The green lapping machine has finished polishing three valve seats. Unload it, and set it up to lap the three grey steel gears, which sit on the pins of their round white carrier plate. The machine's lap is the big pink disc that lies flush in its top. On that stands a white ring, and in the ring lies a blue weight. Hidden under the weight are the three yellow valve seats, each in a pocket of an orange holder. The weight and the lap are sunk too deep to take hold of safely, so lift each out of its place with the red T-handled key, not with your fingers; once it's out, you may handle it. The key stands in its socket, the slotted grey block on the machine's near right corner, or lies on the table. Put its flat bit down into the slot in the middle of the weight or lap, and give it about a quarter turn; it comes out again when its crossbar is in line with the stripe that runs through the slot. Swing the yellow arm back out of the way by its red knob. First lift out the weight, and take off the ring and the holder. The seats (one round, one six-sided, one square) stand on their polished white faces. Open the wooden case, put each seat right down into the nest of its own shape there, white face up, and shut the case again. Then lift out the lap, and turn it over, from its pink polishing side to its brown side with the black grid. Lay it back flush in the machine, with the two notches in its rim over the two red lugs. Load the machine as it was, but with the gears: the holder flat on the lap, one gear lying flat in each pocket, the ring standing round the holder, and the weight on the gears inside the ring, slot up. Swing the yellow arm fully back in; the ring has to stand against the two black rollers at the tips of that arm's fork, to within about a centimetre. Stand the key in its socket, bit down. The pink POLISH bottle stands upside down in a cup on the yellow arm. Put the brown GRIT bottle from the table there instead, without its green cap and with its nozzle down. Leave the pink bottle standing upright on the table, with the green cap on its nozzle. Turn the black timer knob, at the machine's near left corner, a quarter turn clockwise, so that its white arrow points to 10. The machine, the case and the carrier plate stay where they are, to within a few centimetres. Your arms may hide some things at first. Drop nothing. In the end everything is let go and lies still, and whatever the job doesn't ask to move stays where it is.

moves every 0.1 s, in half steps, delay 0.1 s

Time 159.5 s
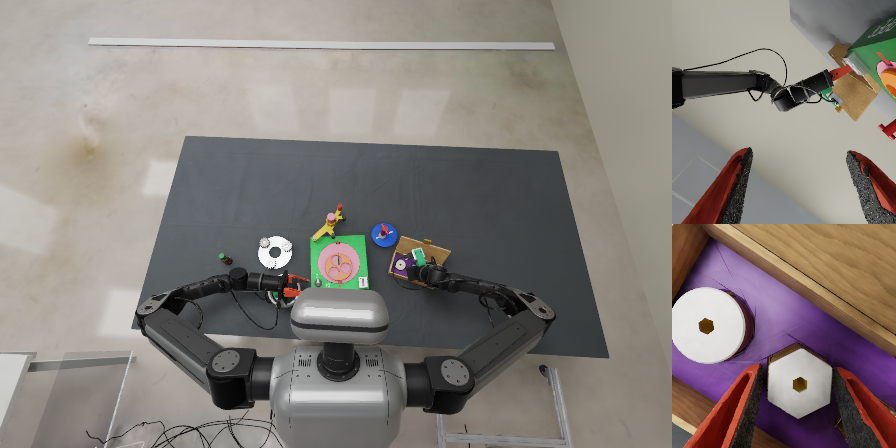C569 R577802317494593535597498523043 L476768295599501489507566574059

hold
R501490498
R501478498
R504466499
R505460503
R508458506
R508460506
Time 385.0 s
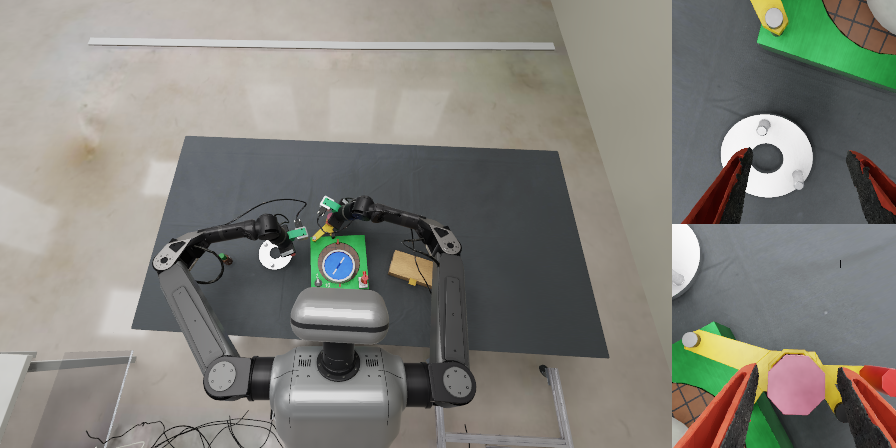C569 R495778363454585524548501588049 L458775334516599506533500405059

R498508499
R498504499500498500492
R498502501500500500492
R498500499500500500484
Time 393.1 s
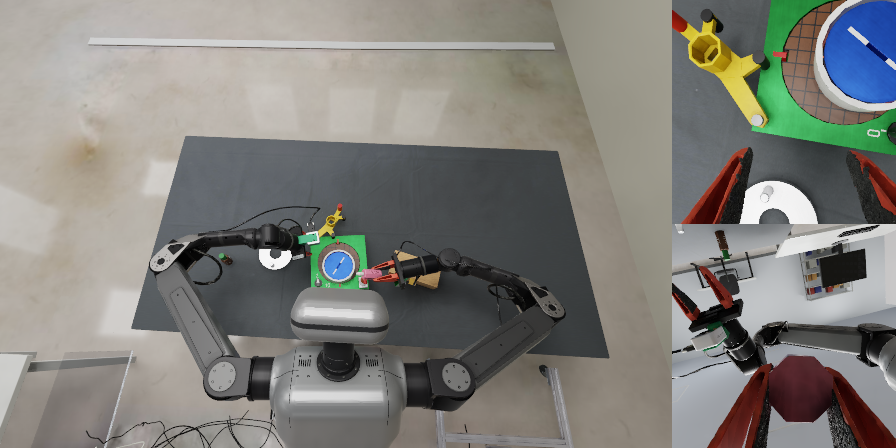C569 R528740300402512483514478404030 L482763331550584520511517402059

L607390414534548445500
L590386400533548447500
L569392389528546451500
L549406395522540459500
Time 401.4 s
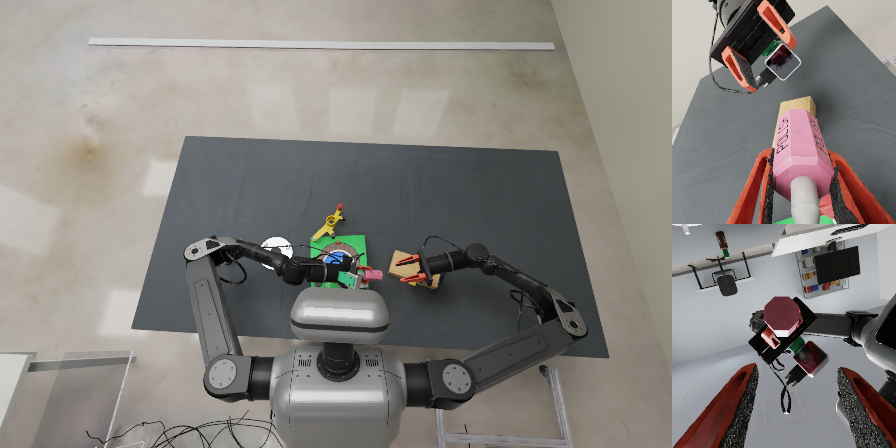C569 R549734301402512482514475404050 L527741301591541503482546413030

R505494503
R502496501
R501496502
hold
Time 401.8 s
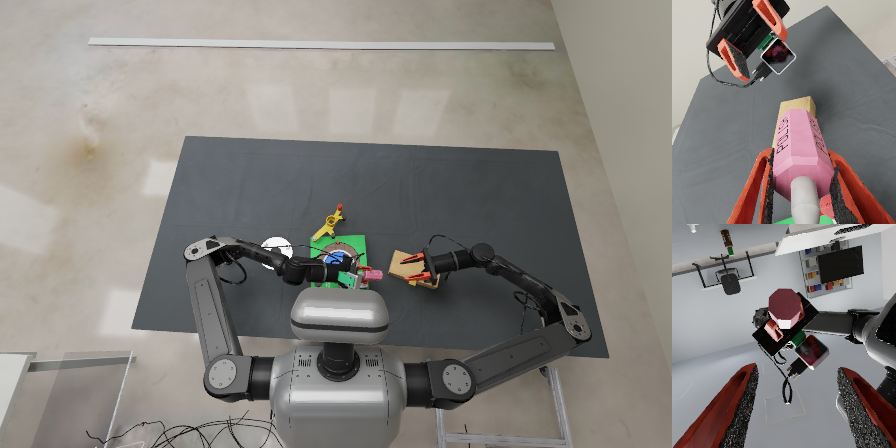C569 R551733302402512483514476404050 L527741301591541503482546413030

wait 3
L488512516501496504490
L455544556500482516490
L402588610497464534490
L336630648494448554490
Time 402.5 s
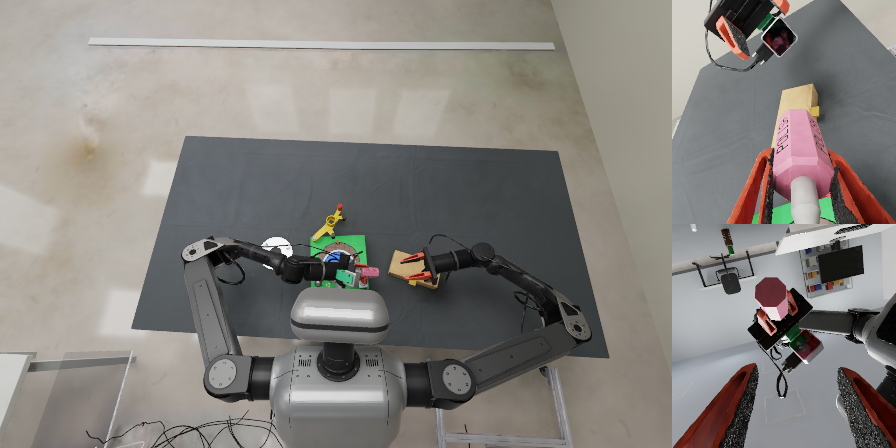C569 R551733302402512483514476404050 L522746306587548509484545412030

L270654650487442566490
L338596589491462542490
L304596563484460546490
L246614534474460561490
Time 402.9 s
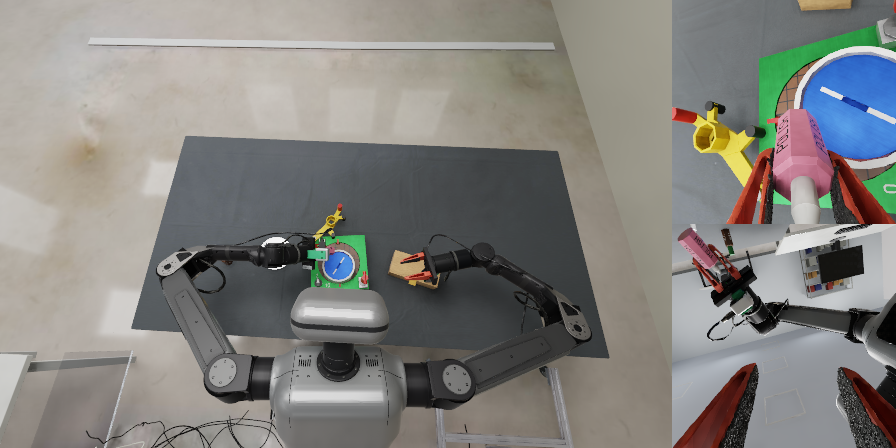C569 R551733302402512483514476404050 L485771328556578527496535406030

L292586529479466545490
L285570496474466542490
L270564456462472548490
L235560437456466552490
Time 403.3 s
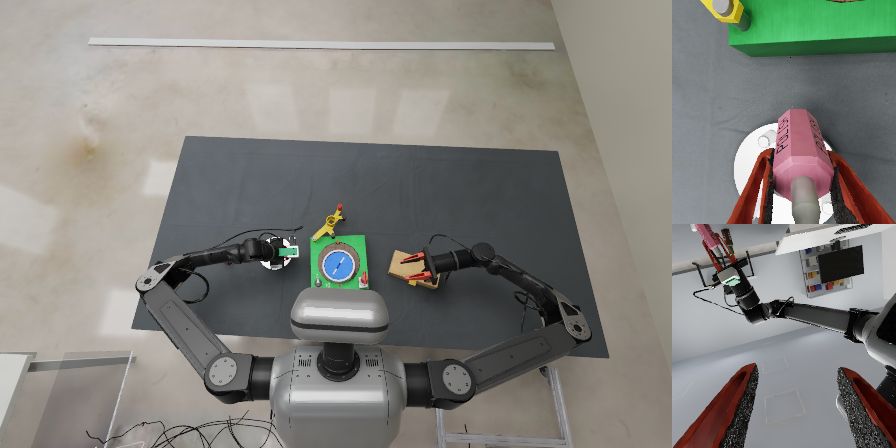C569 R551733302402512483514476404050 L440788328518597516507515401030

L286536431463470537490
L374516450477482521490
L447506480492490508490
L486502496
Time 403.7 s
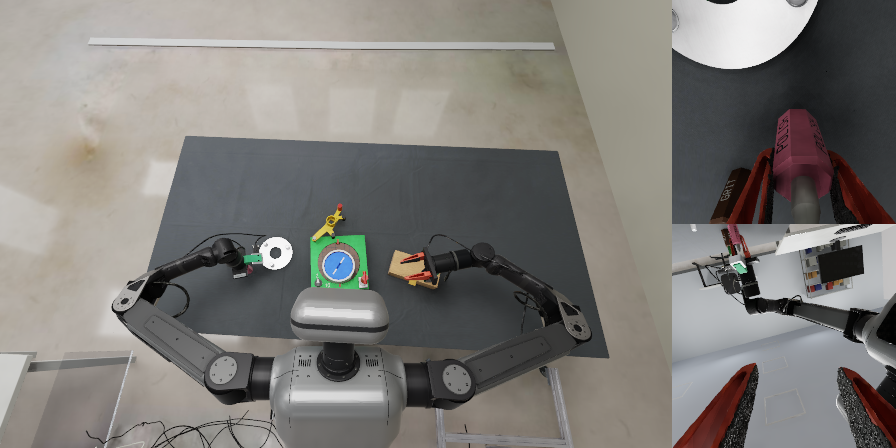C569 R551733302402512483514476404050 L412793318499600500519500402030

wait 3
L498512501
L498524501
L499530502
L499522502
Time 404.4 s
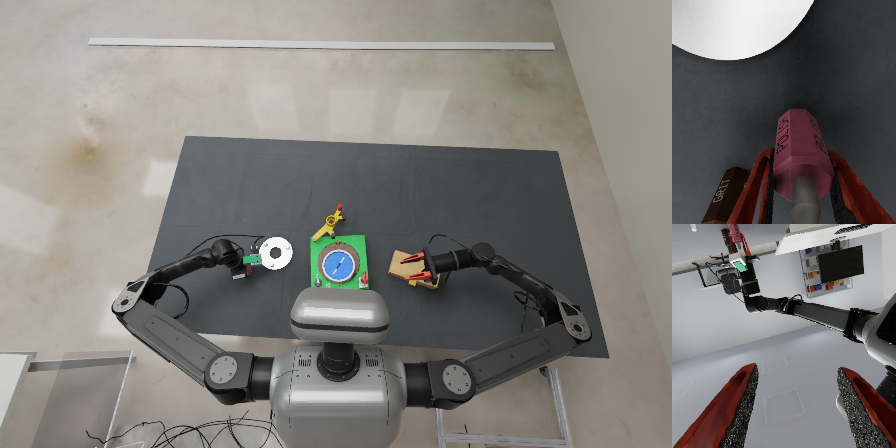C569 R551733302402512483514476404050 L410797317499600499521500402030

L503514503
L503506503501502498517
L503502503501502498517
L501500502500500500512
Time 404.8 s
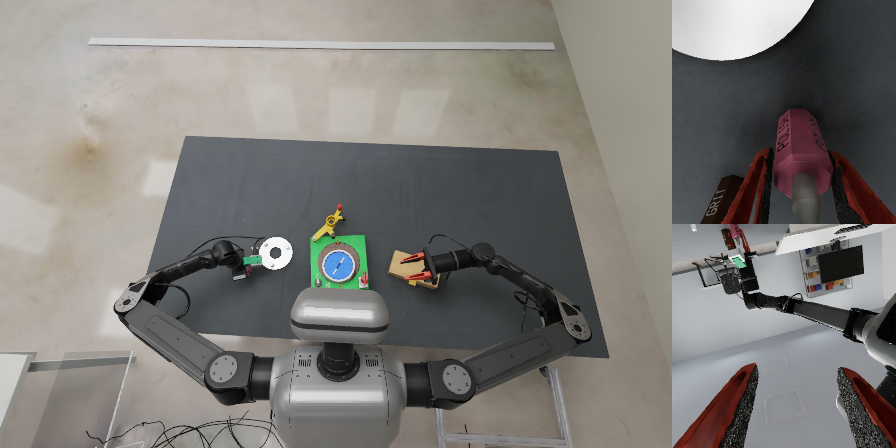C569 R551733302402512483514476404050 L410798318500600500520500402044

hold
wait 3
L502490499
L500476500
L499476498
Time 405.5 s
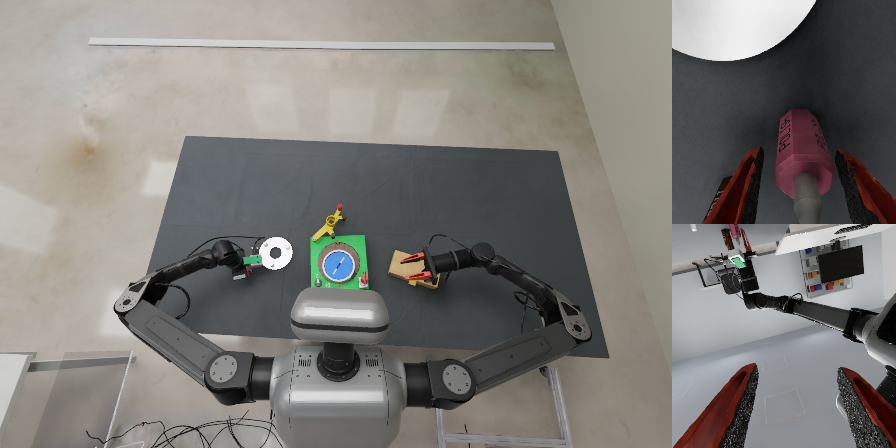C569 R551733302402512483514476404050 L410797318499600500520500402045

L498474499
L495472495
L495466497
L495466497
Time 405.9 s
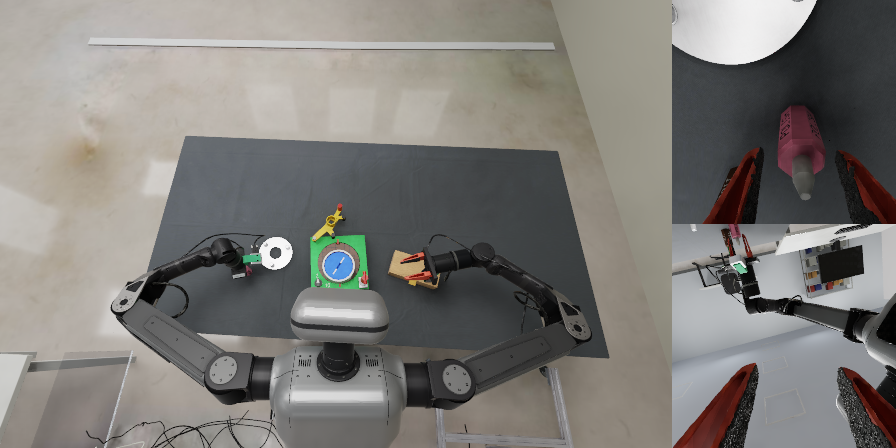C569 R551733302402512483514476404050 L411792318500600500520500402045

L495466497
L495466497
L496474499
L496476499500498500495
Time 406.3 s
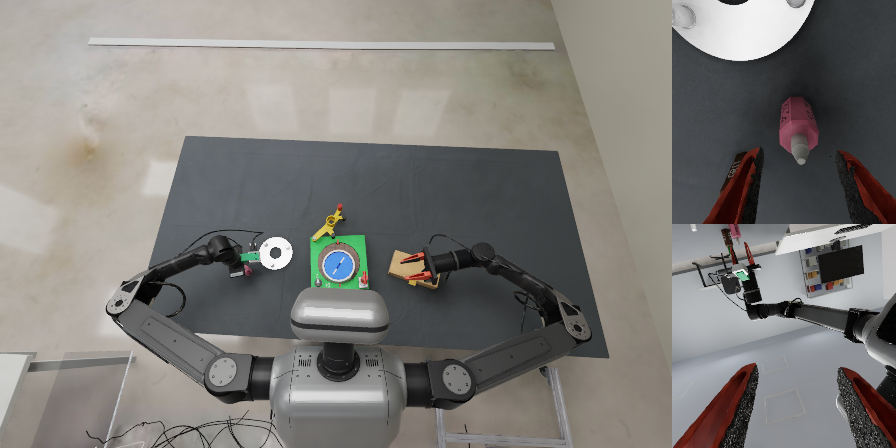C569 R551733302402512483514476404050 L411786318500600500520500402045

L495472497500500500495
L495466497
L495470497
L495482497
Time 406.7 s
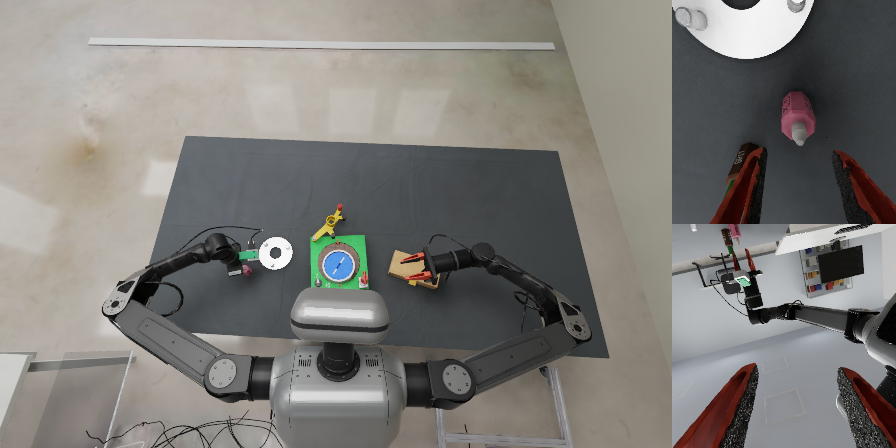C569 R551733302402512483514476404050 L411782318500600500520500402041

L495494495
L496498495
L496498495
L496498495
L496498495
L497498497
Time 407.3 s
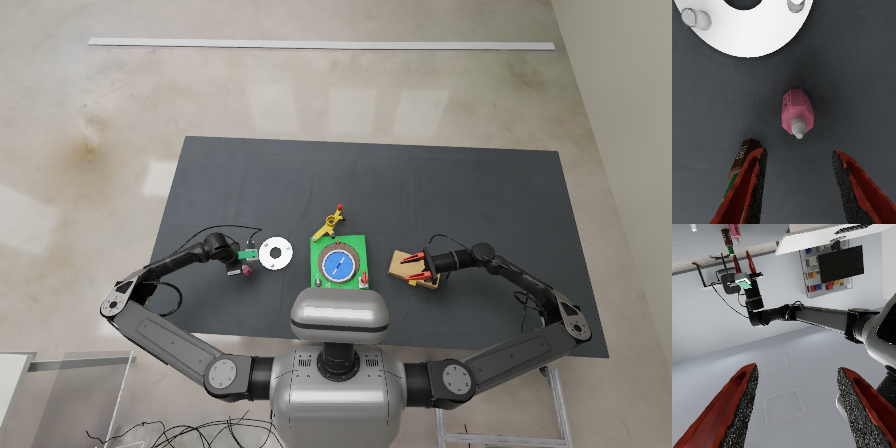C569 R551733302402512483514476404050 L411780318500600500520500402041

hold
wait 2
L480502512503478495500
L436504537508432483500
L381502558513396473500
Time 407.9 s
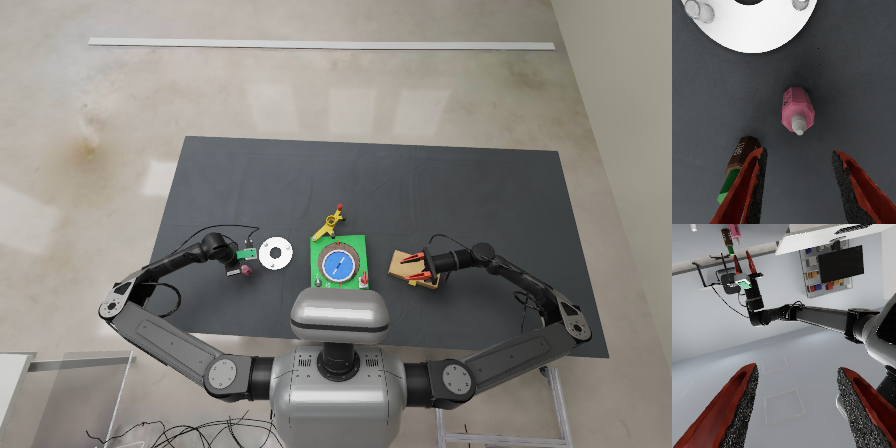C569 R551733302402512483514476404050 L408780320505600502538500407041

L374498548512408478500
L423498522508454492500
L476500505504488499500
L505502505
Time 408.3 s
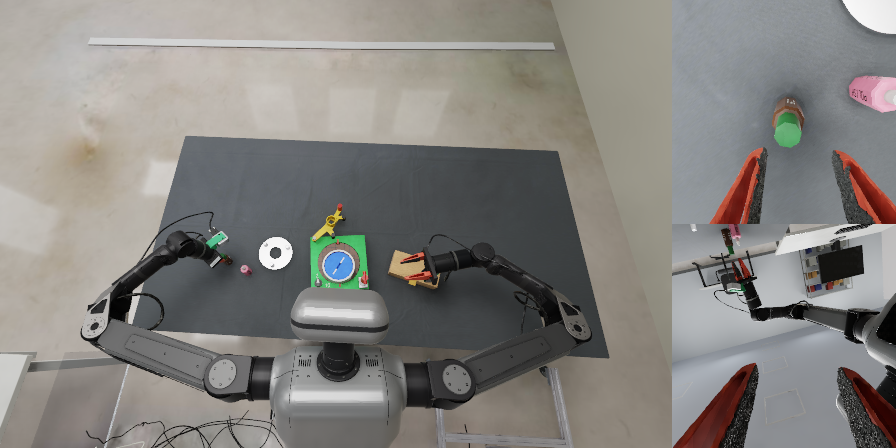C569 R551733302402512483514476404050 L391780326511599512572500430041

L505502503
L505502503
L505502503
L502502501
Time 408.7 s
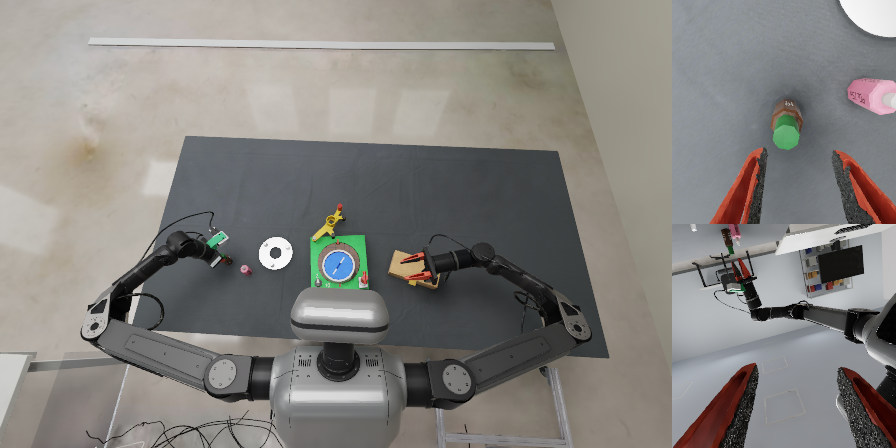C569 R551733302402512483514476404050 L391780326512599512572500430041

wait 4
L499512504500514500500
L496522507500526500500
L495518505498518499500
L495518505498516499500
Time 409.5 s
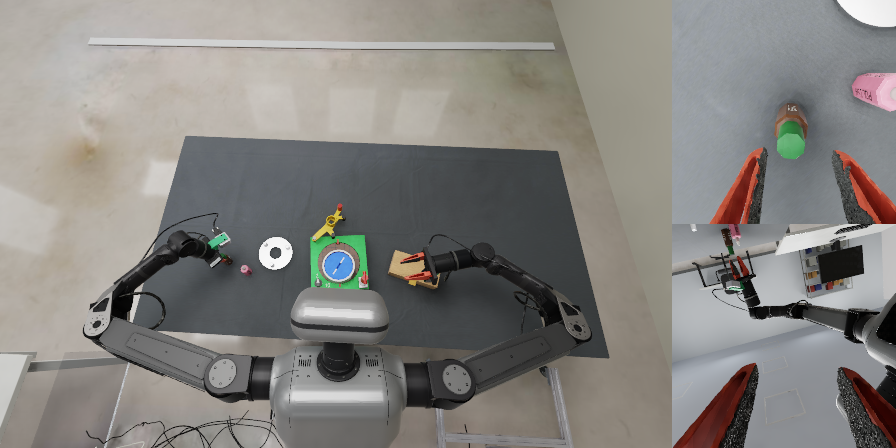C569 R551733302402512483514476404050 L391782327512599511563501422041

L494524508500524500500
L495520504500516500500
L498520501
L498524501
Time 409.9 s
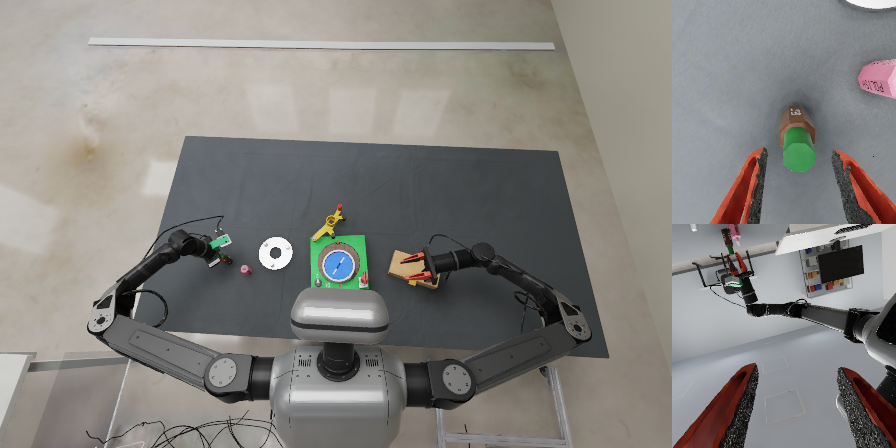C569 R551733302402512483514476404050 L390786328514599510553501415041

L498530499
L498520501
L496512501
L497504503500500500494
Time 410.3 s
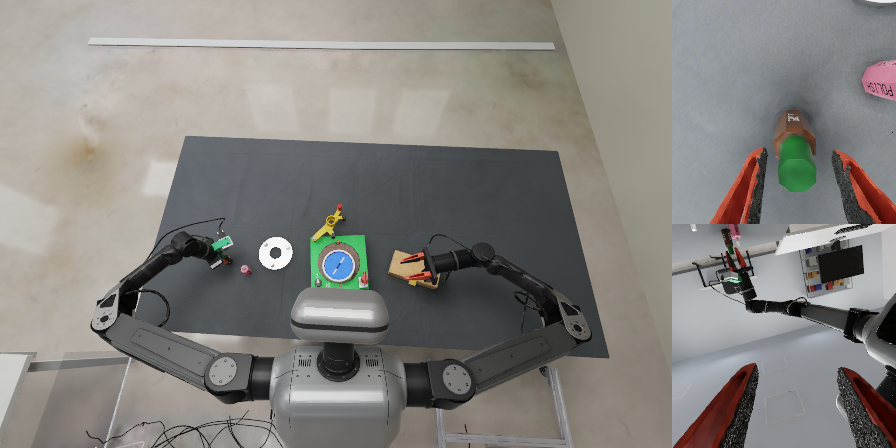C569 R551733302402512483514476404050 L390790328514599509553500415041

L496502501500500500494
L496500501500500500488
L498500501500500500488
L498500501498500501488
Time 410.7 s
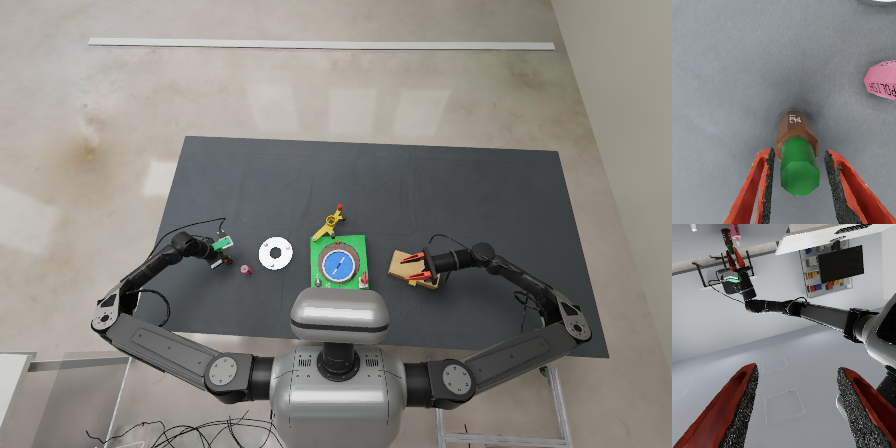C569 R551733302402512483514476404050 L390790328514599509553500415029

L498500501498500501488
L498500501500500500488
L498500499500500500489
L498500499500500500494
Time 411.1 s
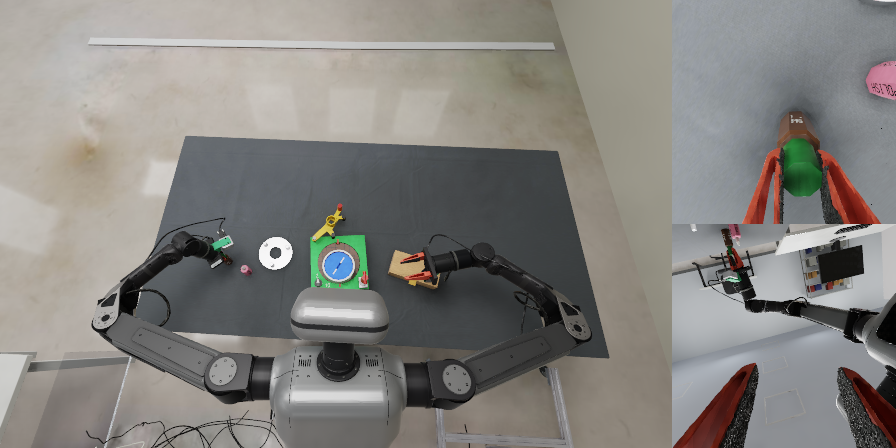C569 R551733302402512483514476404050 L390791328514599509553500415019

L498500499500498500494
L498494499500498500494
L499490496500500500504
L499486498
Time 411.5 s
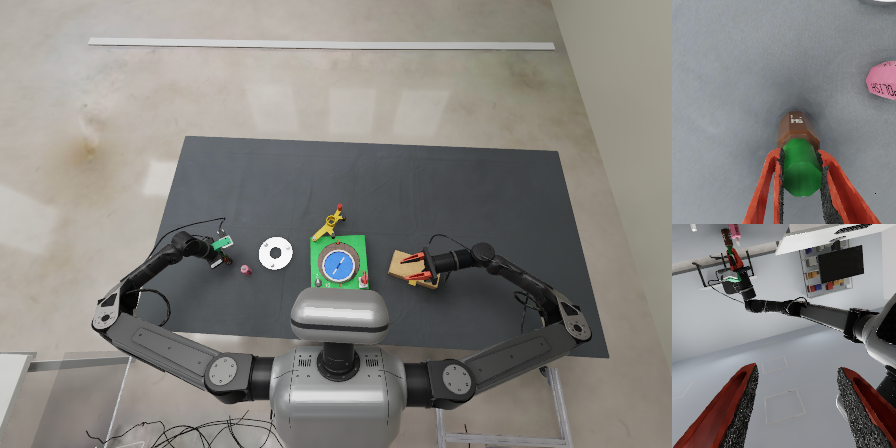C569 R551733302402512483514476404050 L390791328514599509552500415020

L499482498
L498478499
L498476499
L498474499
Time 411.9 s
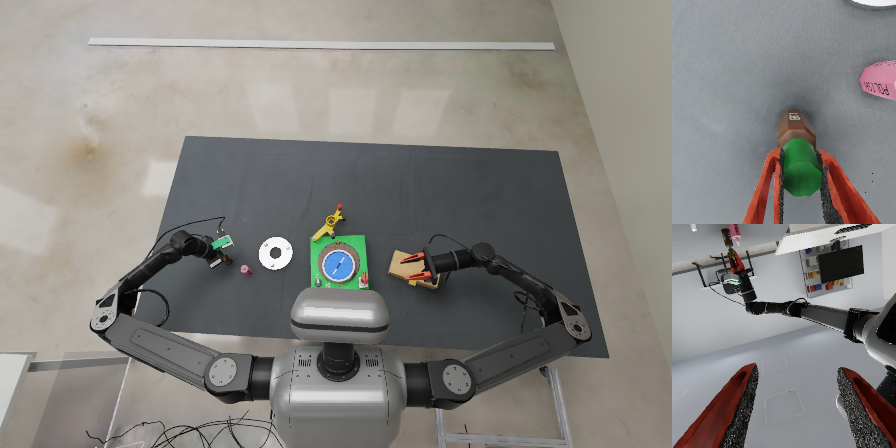C569 R551733302402512483514476404050 L390788328514599509552500415020

L499472498
L499468498
L498466499
L498468499
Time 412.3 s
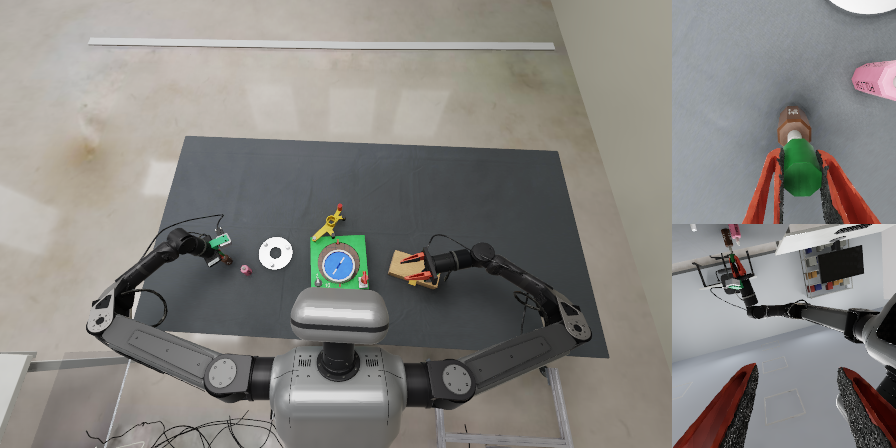C569 R551733302402512483514476404050 L390782328514599509552500415020

L498480499
L498492499
hold
L497498497
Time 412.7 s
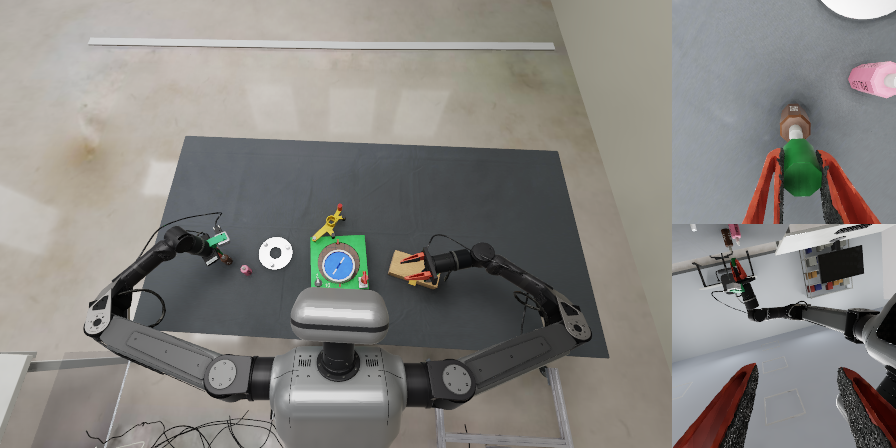C569 R551733302402512483514476404050 L390780328514599509552501415020

hold
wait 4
L528502488498508501500
L589504461498530501500
L636506437500548500500
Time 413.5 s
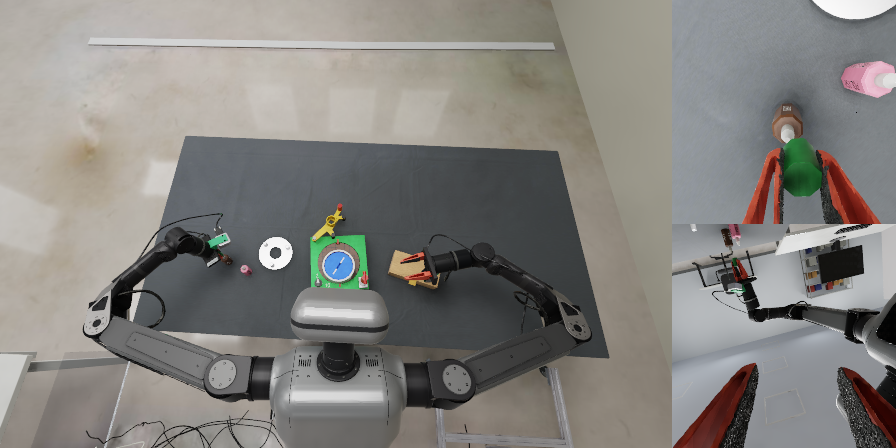C569 R551733302402512483514476404050 L394779326515599508549500413020

L622504439502544499500
L566504467502524499500
L517504493500506500500
L501504502
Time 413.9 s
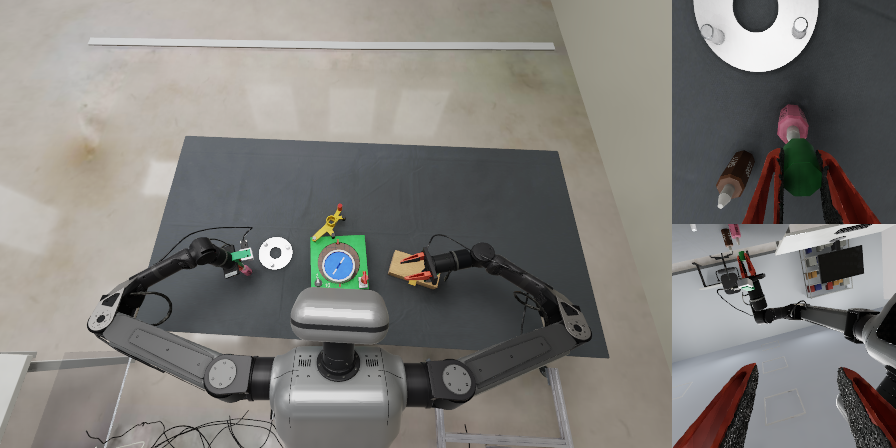C569 R551733302402512483514476404050 L412779317517598505529500404020

hold
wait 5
L501506502
L501518504502500501500
L502522506
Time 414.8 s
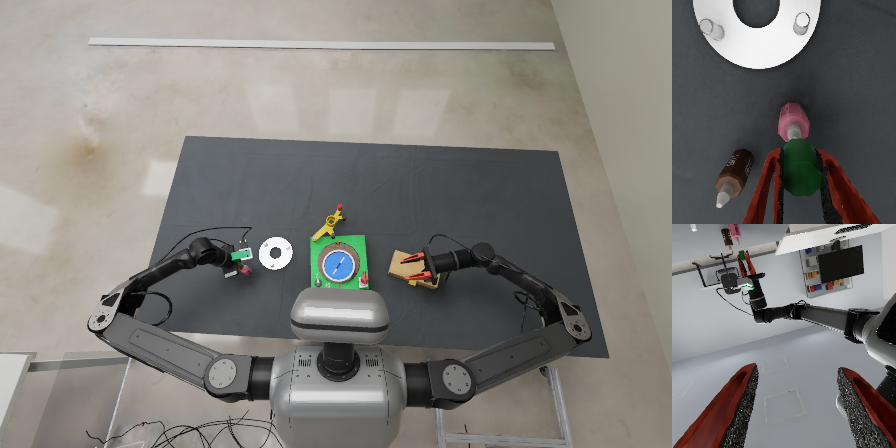C569 R551733302402512483514476404050 L411780317516599505530500405020

L505514503
L505504505
L505500505
L503500503
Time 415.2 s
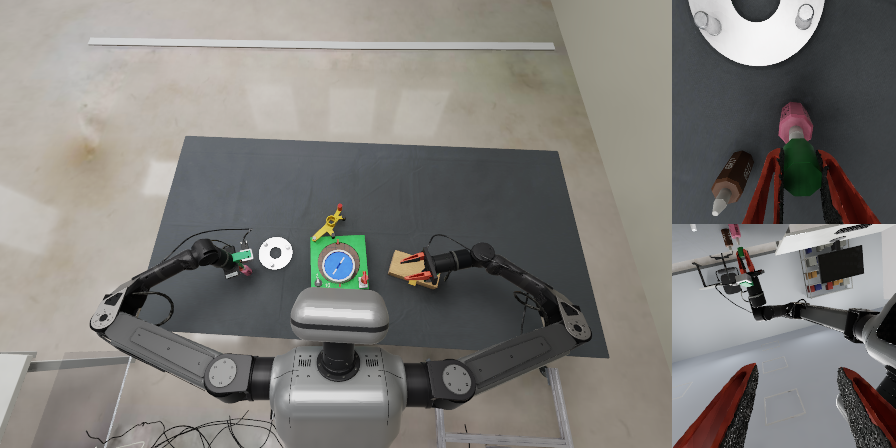C569 R551733302402512483514476404050 L411783317515599505530501405020

L503500503
L503500503
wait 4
L501502498
L503504497
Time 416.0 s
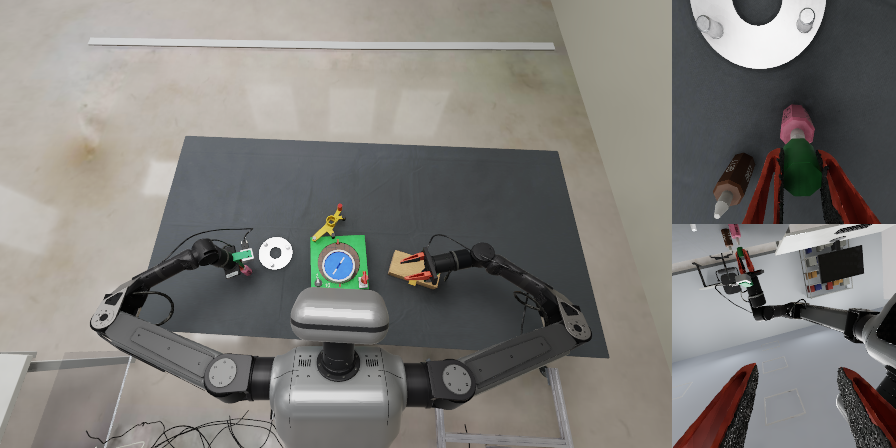C569 R551733302402512483514476404050 L411783318515599506530501404020

L503506495
L505506495
L503504495
L503502497
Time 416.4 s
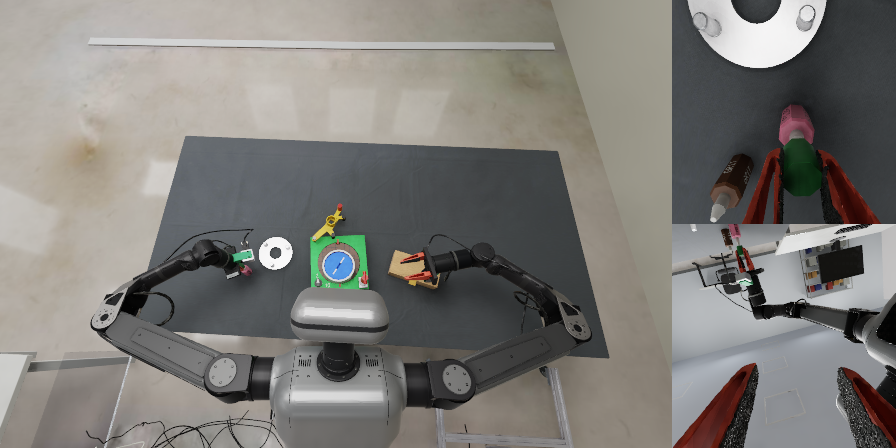C569 R551733302402512483514476404050 L411784317515599506530501405020

L502504499
L502504499
L502504499
L500504500
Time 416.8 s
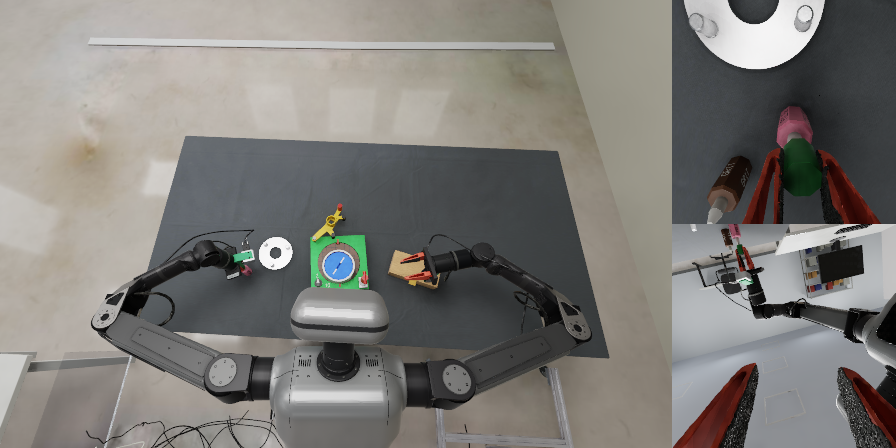C569 R551733302402512483514476404050 L411785317515599506530501404020

L500506500
L500506500
L500506500
L500506500
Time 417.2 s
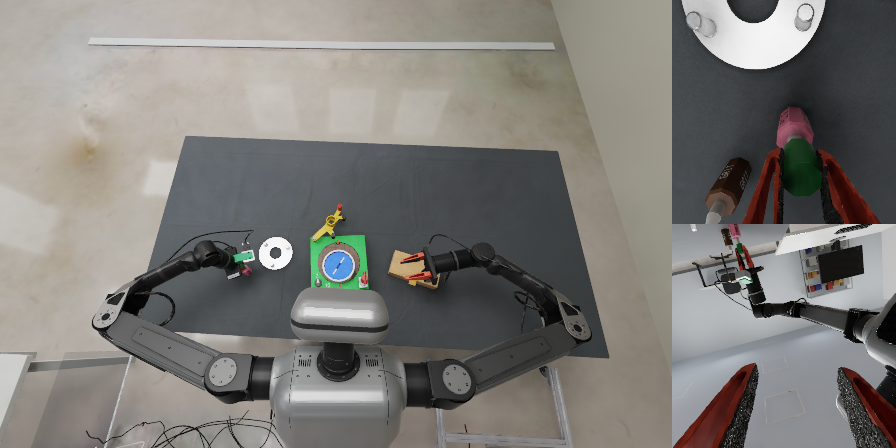C569 R551733302402512483514476404050 L411786317515599506530501405020

L500504500
L500504500
hold
hold
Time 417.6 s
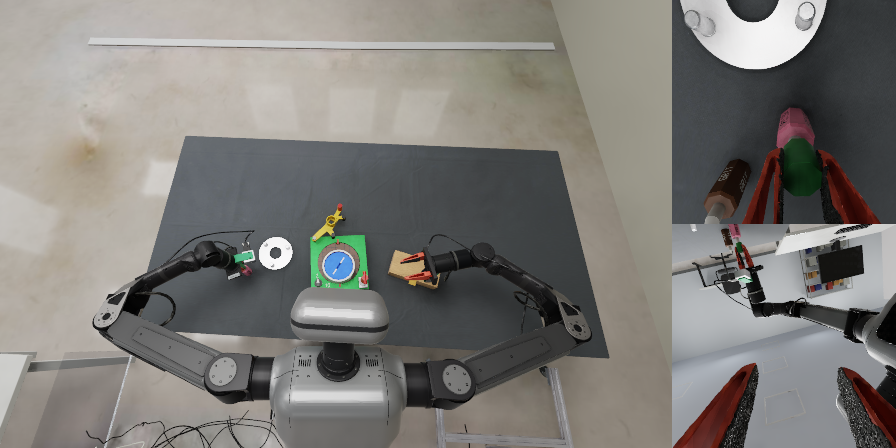C569 R551733302402512483514476404050 L411786317515599506530501405020

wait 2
L498512501498498501500
L499524502498496501500
L501522502
L502512499
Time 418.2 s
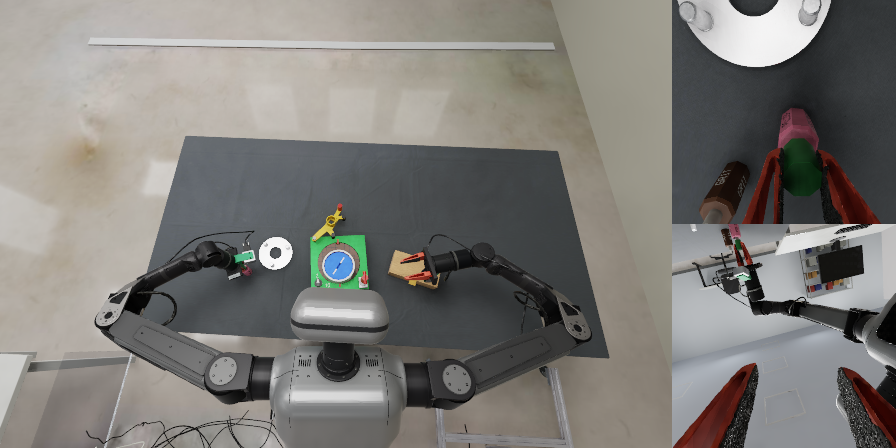C569 R551733302402512483514476404050 L411790317515599505531500405020

L500504500500500500514
L500502500500500500515
L500500500500500500511
hold
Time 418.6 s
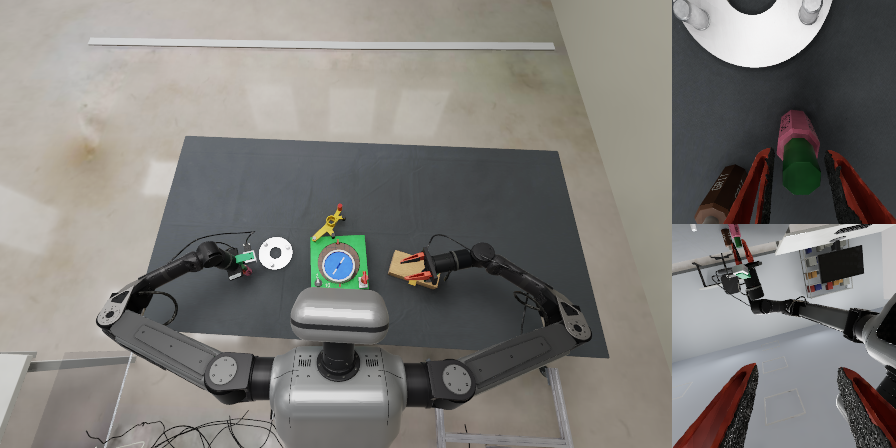C569 R551733302402512483514476404050 L411790318515599505531501405033

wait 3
L500488500
L499476498
L498468499
L497470497
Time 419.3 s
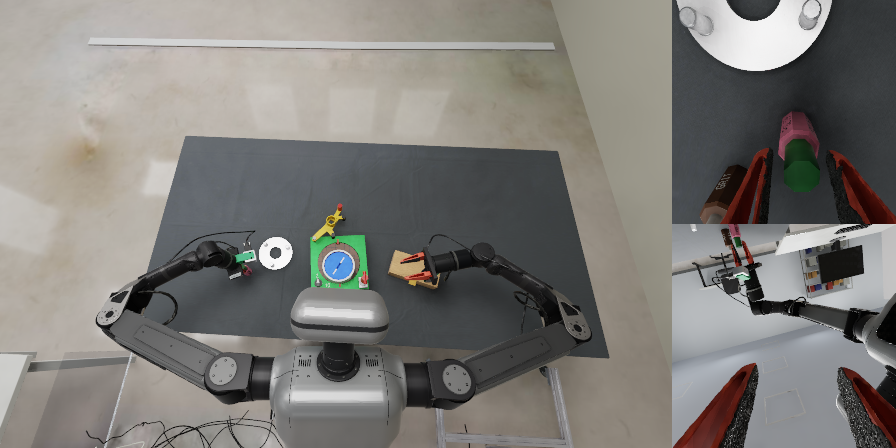C569 R551733302402512483514476404050 L412787318516599506530501405034

L493470496501498502514
L495470495499498502514
L497466497498500501508
L497466497
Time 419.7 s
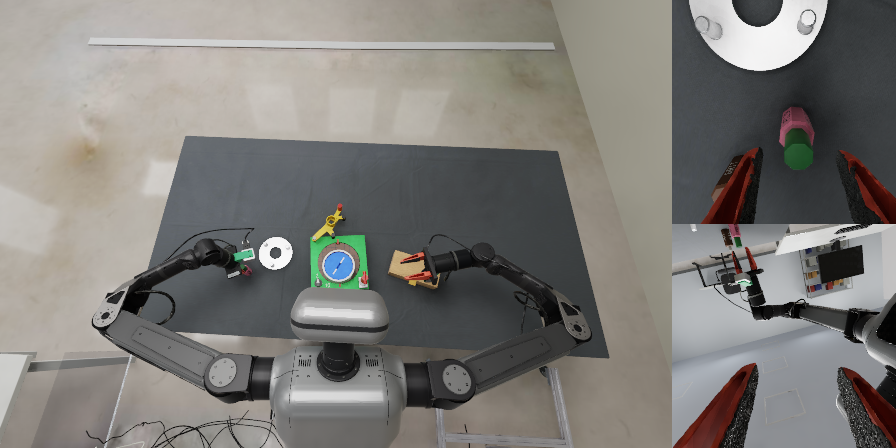C569 R551733302402512483514476404050 L412782318515599505530501405047

L495470497
L495482497
L495492497
L496498495
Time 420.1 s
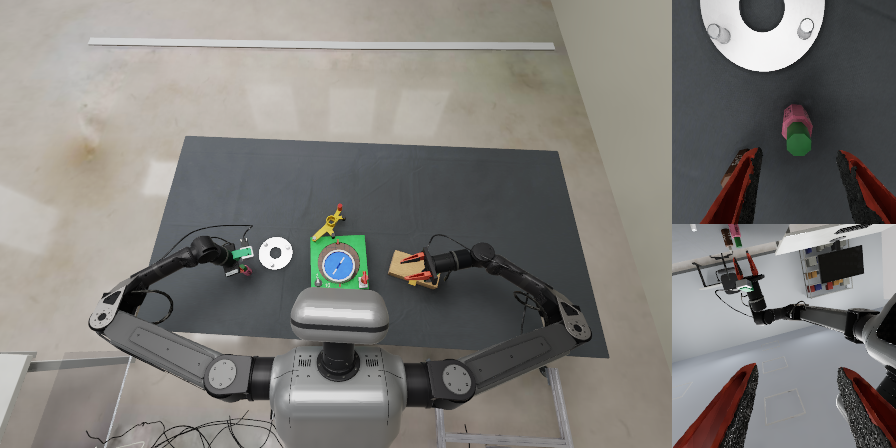C569 R551733302402512483514476404050 L412778318515599506530501405047

L496498495
L496498495
L496498495
L497498497
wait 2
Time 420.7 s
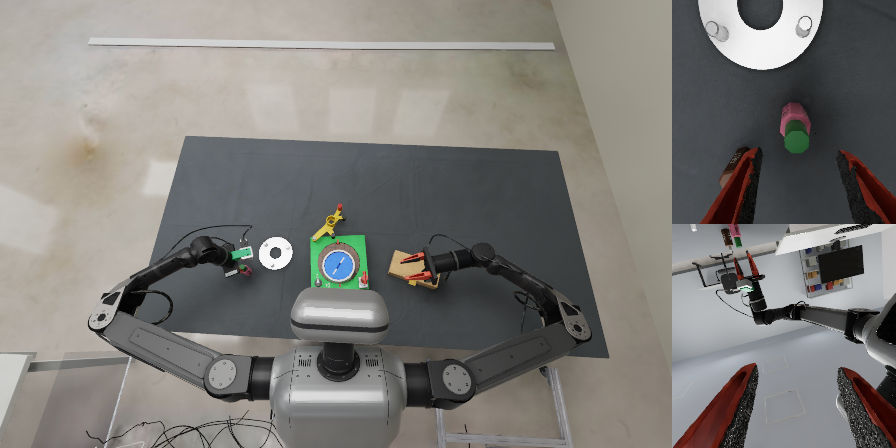C569 R551733302402512483514476404050 L412778318515599505531500405047

hold
L488504508500494500500
L459516524499482498500
L421532545499470498500
L396540550499462498500
L393540542500462500500
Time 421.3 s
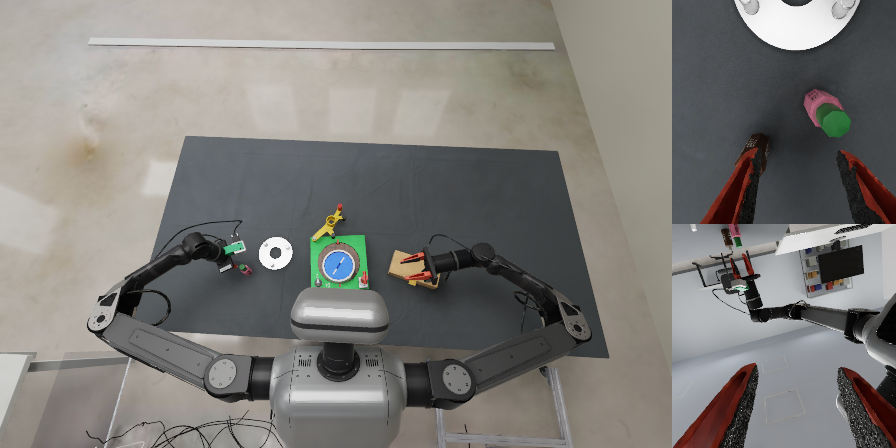C569 R551733302402512483514476404050 L402781323515599507542500409047

L422528526500474500500
L463514510500488500500
L492506502
hold
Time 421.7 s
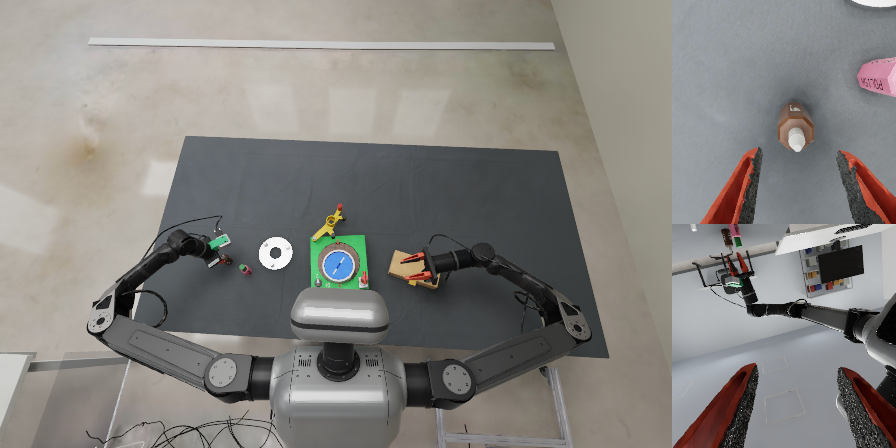C569 R551733302402512483514476404050 L389785328513599509555500416047

hold
hold
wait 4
L501512502
L503524503
